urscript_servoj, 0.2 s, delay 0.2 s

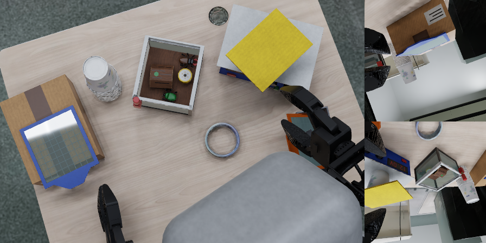R joints 14 -79 58 -143 27 43 -20, 289 -199 208, 79 34 -52, 55 -1 83, 92. L joints 27 22 -44 -77 108 -50 -53, 240 200 98, 100 -7 0, -3 -38 93, 20. Camera 157 50 1233, 15 -5 -99, -31 -95 0
servoj([0.2392, -1.3828, 1.0055, -2.5024, 0.4674, 0.7530, -0.3535]) # right
rq_move(2) # right
servoj([0.4787, 0.3908, -0.7605, -1.3500, 1.8831, -0.8655, -0.9319]) # left
rq_move(199) # left

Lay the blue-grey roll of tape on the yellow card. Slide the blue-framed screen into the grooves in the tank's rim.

servoj([0.3326, -1.2171, 0.8806, -2.5657, 0.2485, 0.8433, -0.3784]) # right
rq_move(0) # right
servoj([0.5118, 0.4004, -0.6478, -1.3787, 2.1402, -0.6101, -1.0794]) # left
rq_move(201) # left
